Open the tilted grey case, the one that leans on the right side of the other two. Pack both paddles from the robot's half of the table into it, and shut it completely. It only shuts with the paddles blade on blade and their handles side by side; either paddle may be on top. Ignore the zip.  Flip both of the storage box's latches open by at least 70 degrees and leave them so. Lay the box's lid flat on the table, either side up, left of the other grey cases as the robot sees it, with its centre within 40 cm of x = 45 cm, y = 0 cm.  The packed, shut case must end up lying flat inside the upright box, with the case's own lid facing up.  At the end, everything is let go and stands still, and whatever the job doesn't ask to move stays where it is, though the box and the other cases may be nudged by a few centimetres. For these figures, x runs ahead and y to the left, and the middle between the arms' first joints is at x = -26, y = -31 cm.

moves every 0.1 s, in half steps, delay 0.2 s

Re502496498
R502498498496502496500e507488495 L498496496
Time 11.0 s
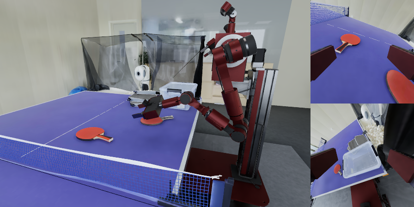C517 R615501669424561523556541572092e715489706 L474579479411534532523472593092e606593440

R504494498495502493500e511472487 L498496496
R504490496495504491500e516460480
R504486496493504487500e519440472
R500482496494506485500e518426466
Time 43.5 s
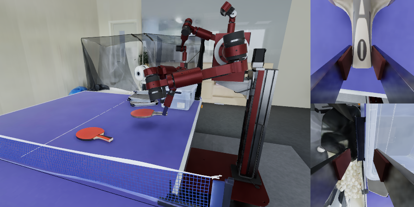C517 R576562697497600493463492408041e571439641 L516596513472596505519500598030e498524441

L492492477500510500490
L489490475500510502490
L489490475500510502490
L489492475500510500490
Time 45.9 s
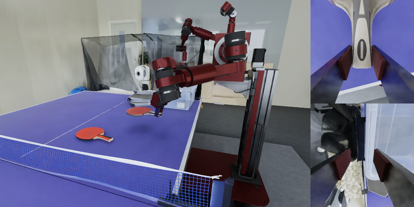C517 R576562697497600493463492408041e571439641 L505587484477596516558500582030e510512395

L480446445500516500490
L479420449500508500490
L480400458
L486438478
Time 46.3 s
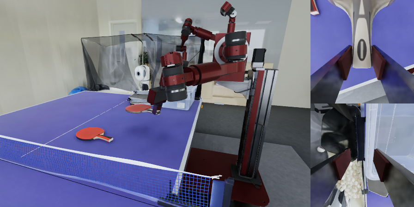C517 R576562697497600493463492408041e571439641 L502578476479596519565500576030e516508385

L493482493
L500498500
hold
hold
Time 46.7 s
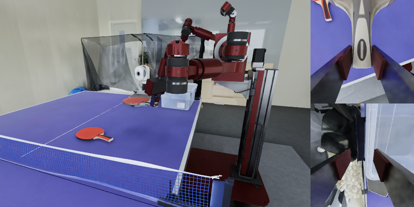C517 R576562697497600493463492408041e571440641 L500567472478596520565499576030e519502380

hold
R487502493500488500500e499500494
R451510469498454498500e496502479
R408518440496412498500e494508463
R376522416494382497500e491512451
R358520398496368500500e490514443
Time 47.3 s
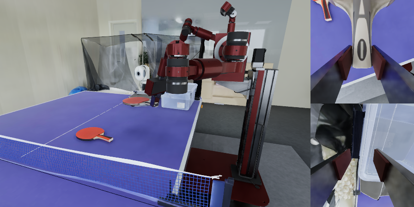C517 R566564691502600491497491400041e570441637 L500567472478596520565499576030e519502380

R352514385500368504500e493514439
R362508384502380504500e496514443
R390504403502404504500e497514455
R432500438502442504500e497508472
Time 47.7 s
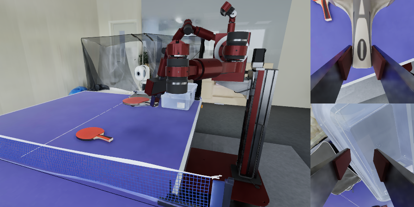C517 R540567672508600494573491432041e569443628 L500567472478596520565499576030e519502380

R475500473500480502500e499502488
R494500495
hold
hold
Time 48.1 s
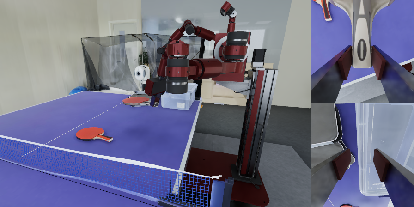C517 R527567661507600497592493462041e569445622 L500567472478596520565499576030e519502380

hold
R500502500
R502504500
R502504498
R500506498
R500506498
R502504500
R502504500
R500506500
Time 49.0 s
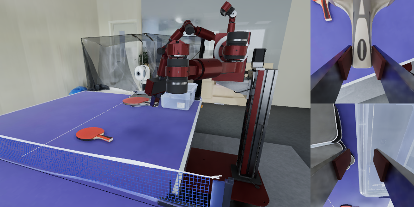C517 R528568661507600497592492463041e568445622 L500567472478596520565499576030e519502380

R500506500
R502504500
R502504498
R500504498
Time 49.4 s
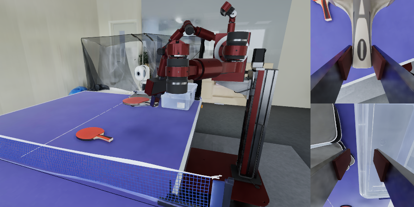C517 R528569661507600497592492462041e568445622 L500567472478596520565499576030e519502380

R500504500
R502506500
R502506498
R500506498
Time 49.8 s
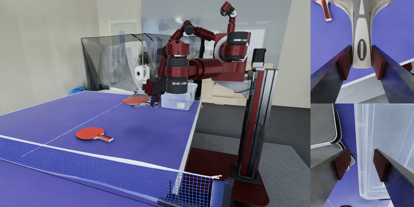C517 R528570661507600497592493462041e568446622 L500567472478596520565499576030e519502380

R500506500502498500500
hold
R502504500
R500504500
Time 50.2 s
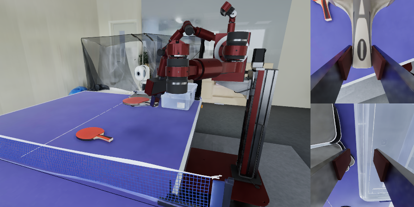C517 R528571661507600498593493463041e568446622 L500567472478596520565499576030e519502380

R500506498
R500506500
R500504500
R500504500
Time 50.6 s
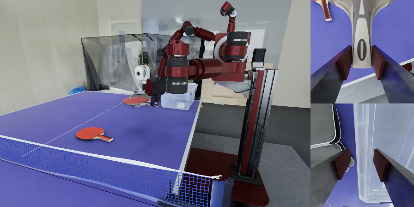C517 R528572661507600498593493463041e567447622 L500567472478596520565499576030e519502380

R500504500
R500506500
R500506500
R502504500
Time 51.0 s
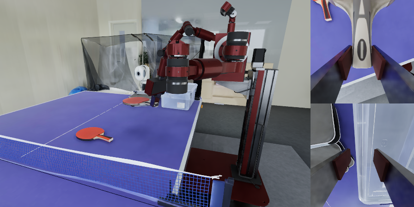C517 R528572661507600498593493463041e567447622 L500567472478596520565499576030e519502380

R500504500
R500504500
R500504500
R500504500
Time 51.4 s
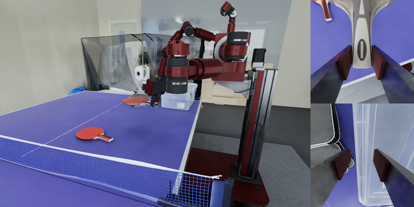C517 R528573661507600498593493463041e567448622 L500567472478596520565499576030e519502380

R500504500
R500504498
R500504498
R500504500
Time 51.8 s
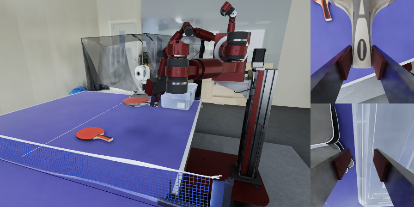C517 R528574661507600498593493463041e567448622 L500567472478596520565499576030e519502380

R500506500
R500506500
hold
R500500500
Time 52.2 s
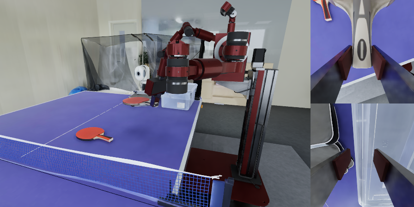C517 R528575661507600498593493463041e566448622 L500567472478596520565499576030e519502380

hold
R500498500
R500498500
hold
R500498500500500500487
R500498498500500500487
R500498500500500500467
R500500500500500500470
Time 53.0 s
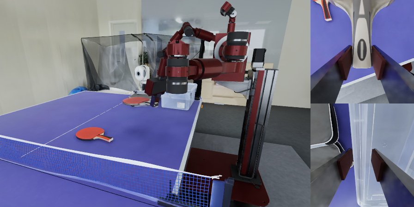C517 R529575661507600498593493463032e566448622 L500567472478596520565499576030e519502380

R500500500500500500479
R500498500500500500479
R500500500500500500480
R500494500
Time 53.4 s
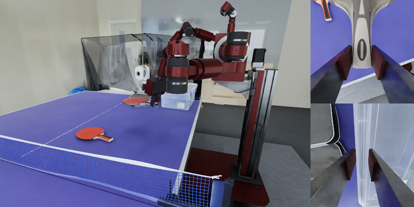C517 R528574661507600499593493464021e567448622 L500567472478596520565499576030e519502380

R500486498498502498490
R500474500496502496490
R500466500497500494490
R500456500
R500450500498500496490
R500450502
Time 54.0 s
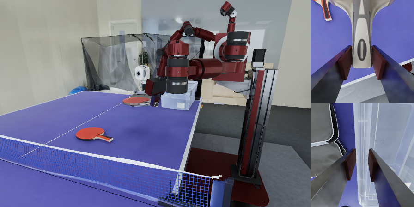C517 R528569660510599496592489463021e567446623 L500567472478596520565499576030e519502380

R500454502
R498474500
R498494500
hold
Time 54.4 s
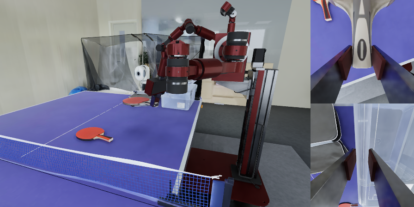C517 R528559660512599495592488463021e570442622 L500567472478596520565499576030e519502380

hold
Re500498500
R500500496500502500490e500498500
R501502492500506498490e500500500
R499504490502508498490e500500500
R498508486502510498490e500500500
